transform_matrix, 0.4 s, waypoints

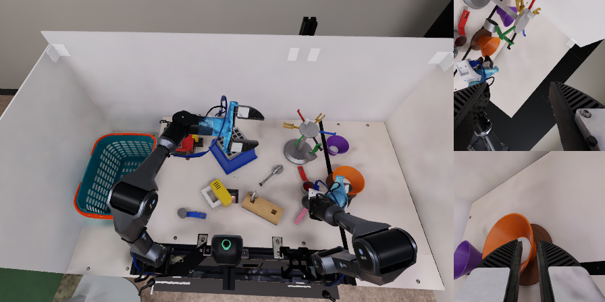R 242 -414 222, 42 -71 -57, -81 -1 -59, 19. L 359 -47 450, 15 -95 -27, 62 -12 78, 74. Camera -89 29 1077, 50 3 -86, 4 -100 -1
right matrix: -0.411 -0.808 0.422 0.242 -0.707 -0.009 -0.707 -0.414 0.575 -0.589 -0.568 0.222; gripper: 0.019
left matrix: 0.773 0.616 0.153 0.359 0.287 -0.124 -0.950 -0.047 -0.566 0.778 -0.272 0.450; gripper: 0.074

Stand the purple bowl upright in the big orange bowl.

right matrix: -0.414 -0.744 0.524 0.229 -0.807 0.033 -0.590 -0.382 0.422 -0.667 -0.614 0.264
left gripper: 0.075
